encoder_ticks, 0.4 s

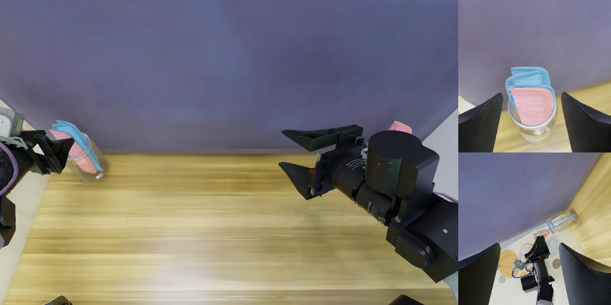R joints 31 54 46 -15 2 102, 281 -108 278, 80 44 -40, -44 -1 -90, 65. L joints 28 69 32 27 42 11, 362 377 201, 96 -25 -14, -26 -96 -7, 65. Camera 1 3 717, 53 0 -85, 0 -100 0
2400,2664,2573,1873,2072,3211,65,2363,2835,2408,2353,2526,2174,65

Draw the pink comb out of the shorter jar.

2400,2664,2573,1873,2072,3211,64,2370,2836,2402,2357,2531,2168,66
